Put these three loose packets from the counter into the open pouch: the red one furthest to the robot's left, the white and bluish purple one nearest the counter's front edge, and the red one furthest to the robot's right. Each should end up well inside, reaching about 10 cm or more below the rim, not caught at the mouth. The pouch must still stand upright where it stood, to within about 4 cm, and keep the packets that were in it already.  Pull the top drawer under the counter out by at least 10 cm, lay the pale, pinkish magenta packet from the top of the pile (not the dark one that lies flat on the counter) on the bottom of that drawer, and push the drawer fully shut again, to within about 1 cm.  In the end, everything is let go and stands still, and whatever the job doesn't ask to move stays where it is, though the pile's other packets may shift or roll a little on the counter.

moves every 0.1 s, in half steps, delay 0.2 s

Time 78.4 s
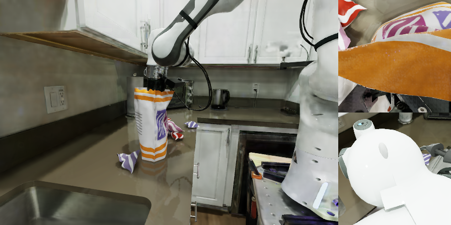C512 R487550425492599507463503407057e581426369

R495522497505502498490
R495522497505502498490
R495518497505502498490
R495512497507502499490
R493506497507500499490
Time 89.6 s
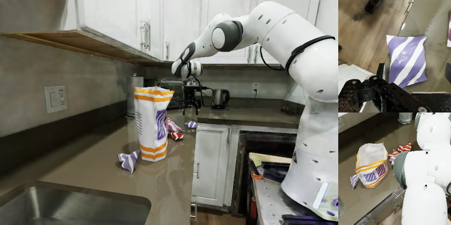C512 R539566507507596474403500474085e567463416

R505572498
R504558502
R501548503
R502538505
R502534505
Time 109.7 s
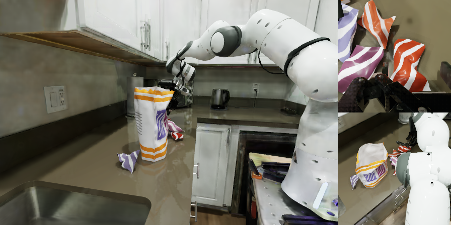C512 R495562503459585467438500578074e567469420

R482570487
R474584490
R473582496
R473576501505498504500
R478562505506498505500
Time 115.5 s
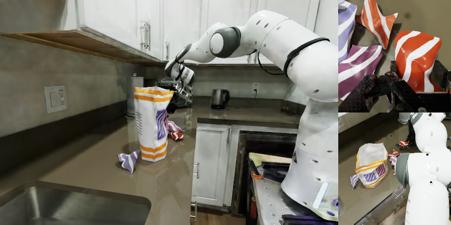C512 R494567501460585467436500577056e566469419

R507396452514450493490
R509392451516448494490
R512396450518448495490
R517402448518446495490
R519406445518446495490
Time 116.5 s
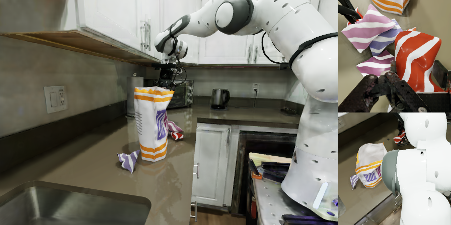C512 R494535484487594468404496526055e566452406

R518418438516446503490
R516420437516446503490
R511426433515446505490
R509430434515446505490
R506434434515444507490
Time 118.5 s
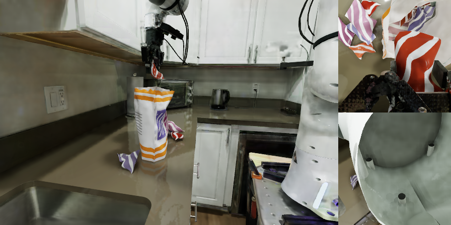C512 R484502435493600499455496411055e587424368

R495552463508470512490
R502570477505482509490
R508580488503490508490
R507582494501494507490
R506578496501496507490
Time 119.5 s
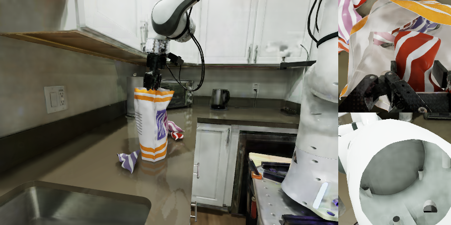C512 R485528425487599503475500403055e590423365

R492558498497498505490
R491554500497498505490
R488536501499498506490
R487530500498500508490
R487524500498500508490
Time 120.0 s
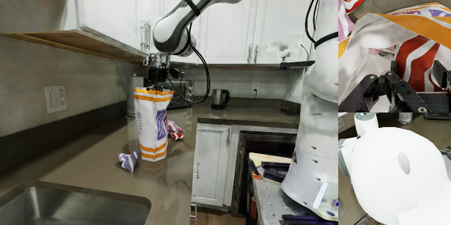C512 R486541424487599503476500403055e586424367

R488520501499500506490
R488516503499498506490
R488514503499498506490
R488514503499498506490
R488514503499500506490
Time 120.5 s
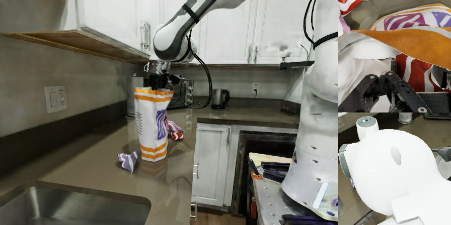C512 R486546424487599503476500403055e584425368

R488516503497500505490
R486512502497500505490
R486506502499500506490
R485500504499500506490
R485496504499500506517
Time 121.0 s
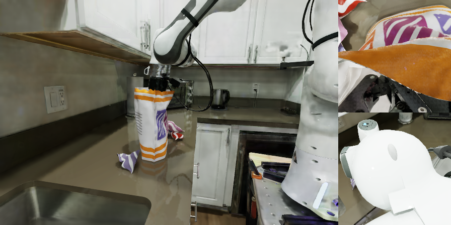C512 R487549424487599503476500403055e583425369

R485496504499500506517
R485496504499500506517
R489496504497498505517
R492498503498498504509
R497500503
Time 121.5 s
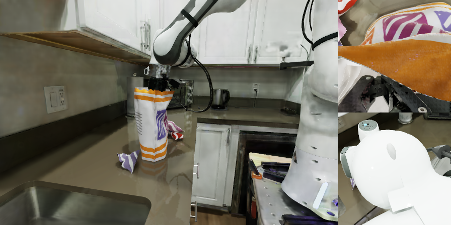C512 R486549424485599503476499403067e583426369

R498500504
hold
hold
hold
hold
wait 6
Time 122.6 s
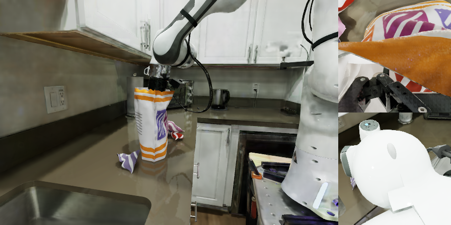C512 R485549424484599502477498403072e583426369

R497482501
R497466501
R497448501
R503434499
R505420498
R508412497
R508402497500502496500
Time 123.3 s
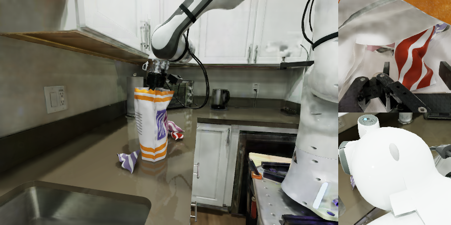C512 R482543425482598502477498403072e584425368

R510398498501502494500
R509388500501504494500
R510382502501504494500
R538388509498510490500
R567398513492514488500
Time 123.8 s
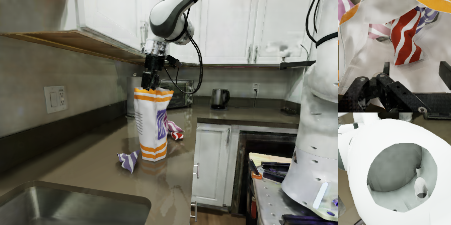C512 R481526425482598501478497403072e589423366

R593424518489518486500
R607444521486522487500
R611460518484524488500
R581474506486518491500
R581486502484520492491
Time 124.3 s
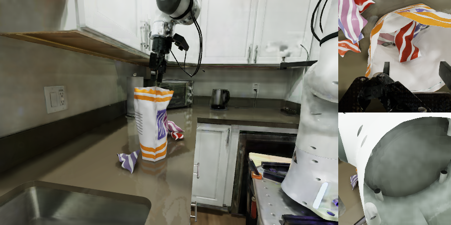C512 R491510429487599495472492405072e596422363

R587496498481522493491
R603502501477524492494
R589504499482522492500
R589514497481522493493
R591524493478524494493
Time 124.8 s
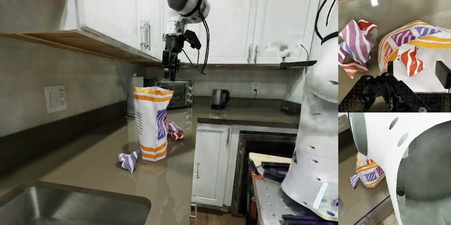C512 R505508432489598485461482410063e600422363

R599534495477526494493
R580526493483520494500
R577534491482520496493
R576542489479522497493
R586552491478526496495
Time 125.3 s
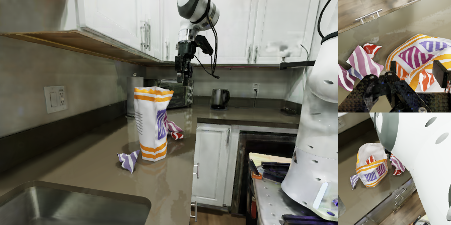C512 R518513435489596475449473418055e602421363

R570540492482520496500
R565548493481520498494
R559558492479520497494
R562572494478524496495
R553562496482518496500
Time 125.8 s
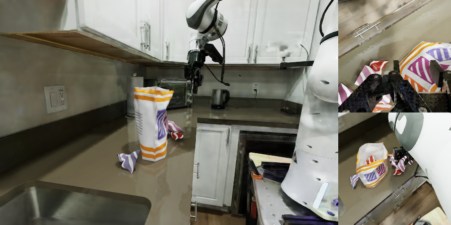C512 R529521436486593466439464429045e603422365

R549566498481520498495
R548570500481522498495
R552580502480526500500
R546568501485520500500
R541572501485520500500
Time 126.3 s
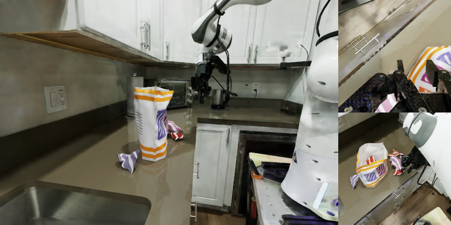C512 R538532436481588456431456443037e601422370

R537576502483522499500
R539586502480524500500
R535572501485520500500
R535576501485520500500
R532580502485522500500
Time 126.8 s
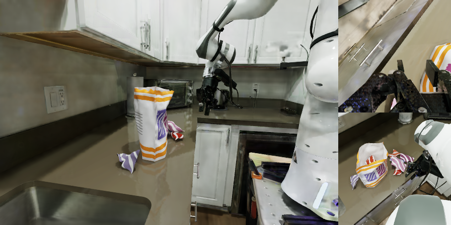C512 R544546438474582449425450457037e595425377

R535588501482526501500
R531572499486520498500
R529576500485520500500
R523580502485522500500
R522586504482524501500
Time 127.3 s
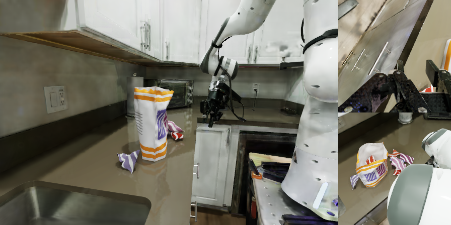C512 R549560439466577445421445472037e589429387

R522594506482524501500
R520600509480524500500
R516590509482520501500
R505590509482520501500
R497592507481522502500
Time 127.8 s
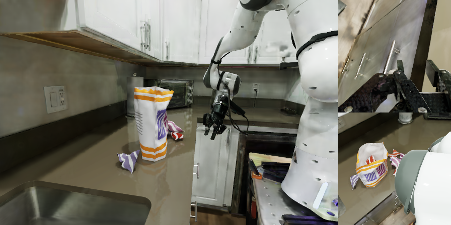C512 R552575440457571444419442489037e583437399

R494574504483518503500
R493578501481518502500
R490582502480520504500
R489560499483516503500
R479558488485512504500
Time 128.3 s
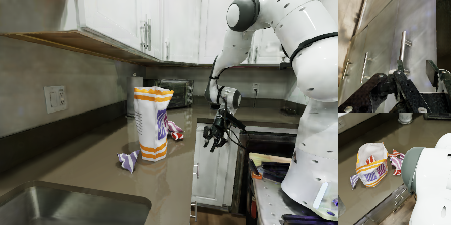C512 R552591441449566445419441504037e578448410

R469556477487510505500
R455552464489508504500
R453548459490504502500
R465536466494502499500
R472530470
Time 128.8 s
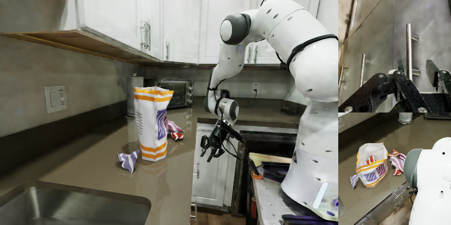C512 R548603438444561445422439513037e575458417

R477526474
R481524474
R484524473
R488522474
R489520475
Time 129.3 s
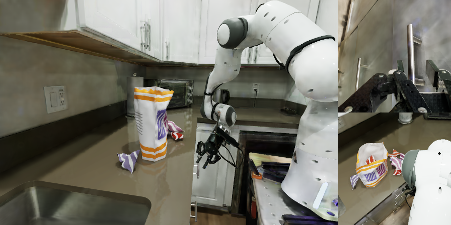C512 R542609434443560444422439513037e573461419

R492514479
R492514479
R492514479
R493516477
R494512480
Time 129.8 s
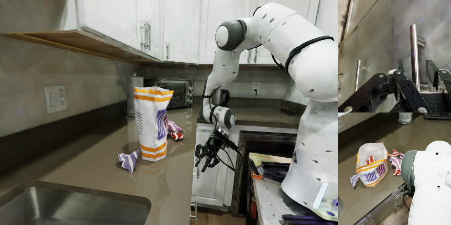C512 R541612432443560444422439513037e572463419

R497508483
R498504486
R499502488
R499502488
R499500488
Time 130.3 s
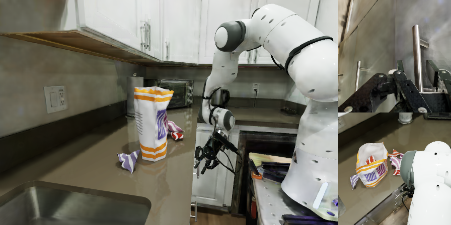C512 R540613431443560444422439513037e571464419

R501498489
R502496492
R503496495
R503494499
R502494501
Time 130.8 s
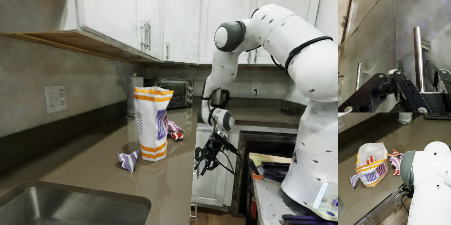C512 R539614429444560444421440514037e571464419

R502494501
R502494501
R502494501
R500494500
R500494500
R500496500
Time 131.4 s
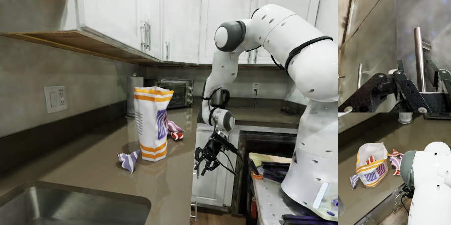C512 R540614429444560444421440515037e571464419

hold
hold
hold
R501500498500500500462
R501500498500500500462
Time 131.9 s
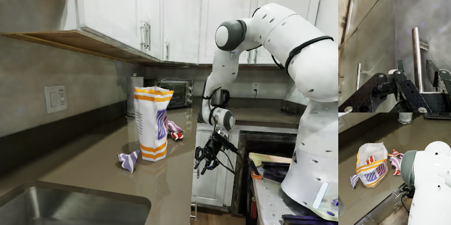C512 R540613429443560444421440515037e572463419

R501500498500500500465
R500500500500500500474
R504504500500500500483
R507506499500500500489
R507506499500500500489
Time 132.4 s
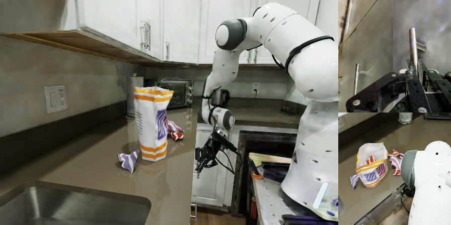C512 R539613429443560444422440515011e572463419

R507506499500500500489
R507506499
R507506499
R507506499
R507506499
R531506495
R555506490
R582506485
R604506480
R592506483
R596506483
R591506485
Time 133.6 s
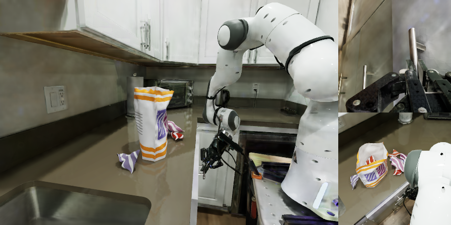C512 R547613428442560444422439516011e575462420

R572506487
R565506488
R558506489
R553506491
R547506493
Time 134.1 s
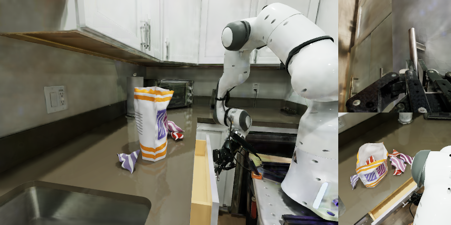C512 R560613425442560444422439516011e580462422

R538506493
R534506494
R531506495
R531506495
R531506495
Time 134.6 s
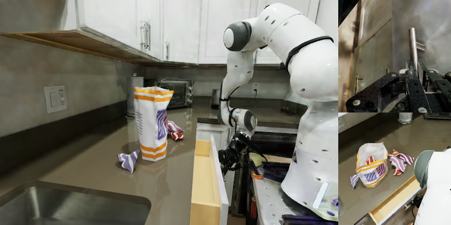C512 R566613424442560445422440516011e582462423

R533506495
R531506495
R526506496
R521506497
R517506497
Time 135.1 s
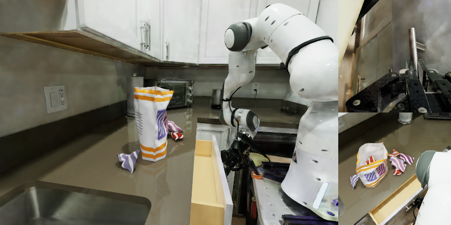C512 R569613424442560445422440517011e583461423

R514506498
R514506498
R514506498
R514506498
R513506500
R512506499
R506506501
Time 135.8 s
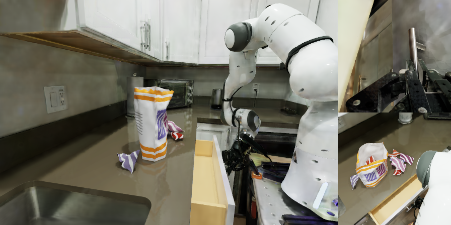C512 R571613423442560445422440516011e583462423

R502506501
R499506502
R497506501
R497506501
R497506501500496500520
R497506501500498500520
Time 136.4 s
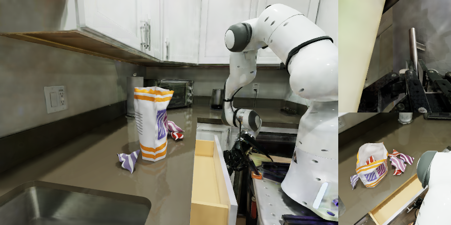C512 R572613423442560445422440516011e583462423

R497506501500498500519
R492502507500500500511
R488498512
R486494511
R490494508
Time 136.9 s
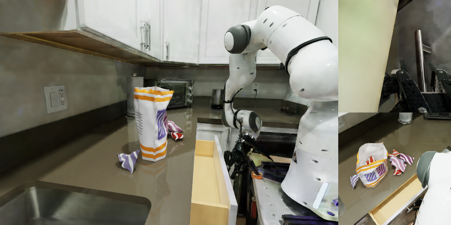C512 R573614422444560443422440514031e583463424

R491494505
R494494504
R495494502
R495494502
R495494502
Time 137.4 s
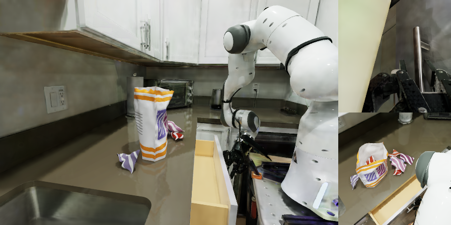C512 R572614423444560443421440513031e582463424

R499480511
R505466518
R508446521
R510430522
R505406513
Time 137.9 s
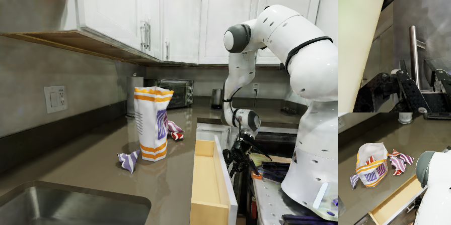C512 R572612425443560444422440515031e583462423

R497390505
R491382500504482495500
R493386497509468491500
R492400494514458489500
R492412494517454488500
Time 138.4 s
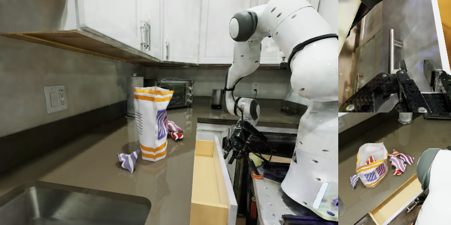C512 R573597430444561443421440513031e585452416

R488426497518450489507
R488436501519450487507
R484444506521448488514
R481450513525448489509
R475454521526448492515
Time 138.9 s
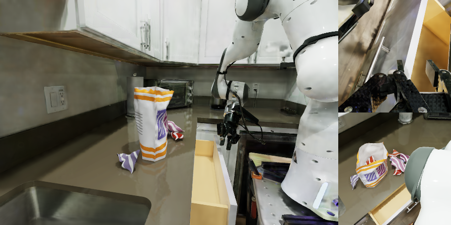C512 R569582431466569436418444484039e584440403

R468454527526448492508
R462456531527448495515
R454458534527446495508
R449460534528446497514
R446462537528446497508
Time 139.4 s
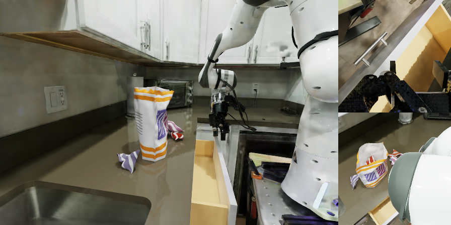C512 R562573435488578438427451453060e583434394

R443464538529448500516
R440464539528446502512
R436464539527446504516
R433464540526444505511
R430466543525444507508
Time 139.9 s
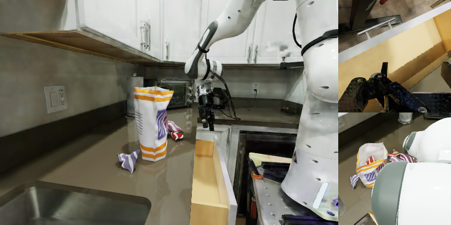C512 R550565440506587450445461426078e581431387

R429468544524442509500
R426468545524442511500
R424470544525442512500
R420470545525442514500
R416470543522442515500
